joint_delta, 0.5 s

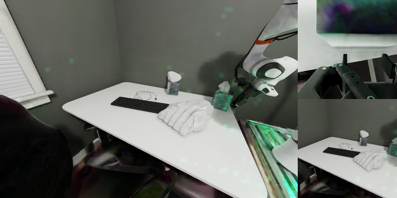R joints -52 16 -21 -148 84 155 34, 410 130 43, 11 38 -92, 99 -13 6, 59. Camera -443 351 390, 77 46 -44, 51 -86 1

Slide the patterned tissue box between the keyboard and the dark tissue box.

R499500507503511499492501
